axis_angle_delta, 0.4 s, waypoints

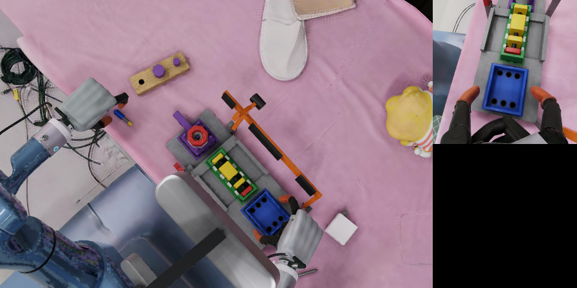R 335 -55 78, -9 49 -87, 98 17 0, 79, tips 29 84 132, 23 152 140, 4 69 73, -14 77 67, -33 79 67. L 238 349 39, 27 -16 -95, 96 8 26, 29, tips -18 94 118, -2 120 149, 7 71 81, 25 77 72, 45 80 77. Camera 223 -9 1374, 10 11 -99, 74 -67 0

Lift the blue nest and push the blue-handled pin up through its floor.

right position: 0.0 0.0 0.0; rotation: 0.38 -0.27 -0.88 0.1; gripper: 7.7; thumb: 0.0 0.0 0.0; index: 0.0 0.0 0.0
left position: 0.3 0.1 -2.6; rotation: -0.22 0.24 0.94 2.2; gripper: 2.7; thumb: 0.0 0.0 0.0; index: 0.0 0.0 0.0
